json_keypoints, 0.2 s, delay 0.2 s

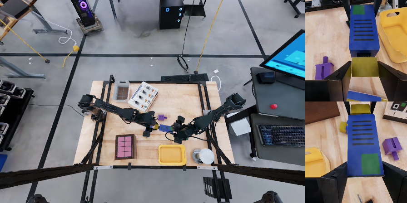R -120 -118 157, 13 60 -79, 98 -20 1, 44. L -98 -9 154, -14 -72 -68, -98 19 -1, 35. Camera -296 20 1054, 40 0 -91, 1 -100 0
{"right": {"points": [-135.5, -189.9, 251.9, -151.7, -112.0, 156.6, -88.9, -124.7, 157.1]}, "left": {"points": [-81.9, 78.2, 235.5, -125.1, -3.3, 154.1, -71.5, -13.8, 154.5]}}

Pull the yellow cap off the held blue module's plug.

{"right": {"points": [-135.6, -190.1, 251.9, -144.8, -113.7, 156.5, -96.2, -123.5, 156.9]}, "left": {"points": [-79.8, 89.0, 234.5, -116.3, 5.9, 153.3, -75.9, -1.9, 153.6]}}
